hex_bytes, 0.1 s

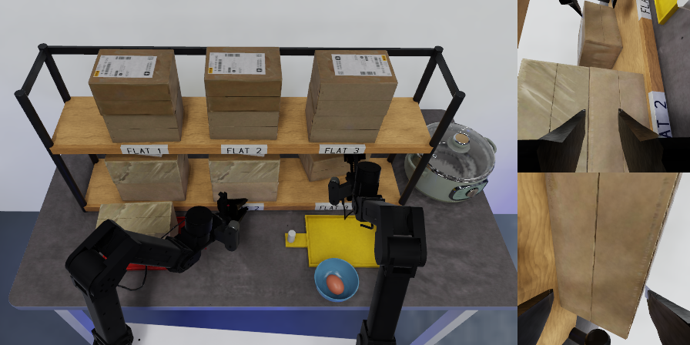R 310 986 787, 1 42 91, -17 -89 42, 89. L -19 951 618, 65 21 73, 1 96 -29, 30. Camera 1084, 2 79 61, 100 -2 0

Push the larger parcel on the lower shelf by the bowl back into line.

78D7F481C8027D074408A800800800800800800AB2
